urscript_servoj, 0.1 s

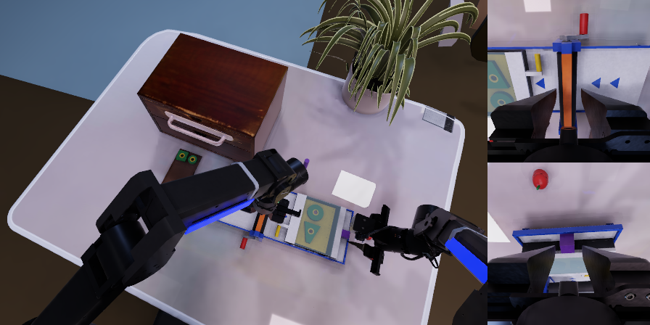R joints -14 139 90 -42 -35 -102, 404 -263 61, 0 58 -82, -100 5 3, 36. L joints -37 140 110 -53 -1 -36, 380 -10 111, 0 0 -100, 1 100 0, 35. Camera 225 -25 803, 36 14 -92, 32 -95 -2
servoj([-0.2374, 2.4294, 1.5683, -0.7351, -0.6116, -1.7799]) # right
rq_move(154) # right
servoj([-0.6455, 2.4381, 1.9186, -0.9234, -0.0183, -0.6213]) # left
rq_move(156) # left

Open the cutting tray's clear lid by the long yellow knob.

servoj([-0.1209, 2.3527, 1.5019, -0.7135, -0.5758, -1.4127]) # right
rq_move(152) # right
servoj([-0.6038, 2.3368, 1.7839, -0.8343, 0.0345, -0.4905]) # left
rq_move(138) # left
